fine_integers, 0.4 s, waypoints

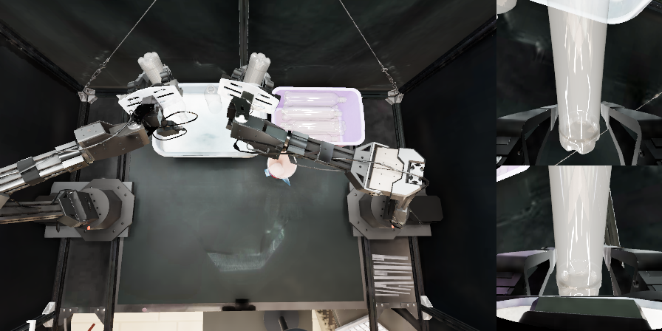R 354 -35 278, 84 -20 -50, 31 94 15, 50. L 350 226 281, 89 4 -46, -16 96 -23, 50. Camera -2 0 857, 18 -3 -98, 0 -100 3
35353,-3518,27795,4144,20509,-374,4968,35017,22606,28127,-3148,20314,-1355,5044

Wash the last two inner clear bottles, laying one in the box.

34839,-5873,26870,5567,21296,-242,2537,34348,21524,28053,-3701,20111,-1739,2514
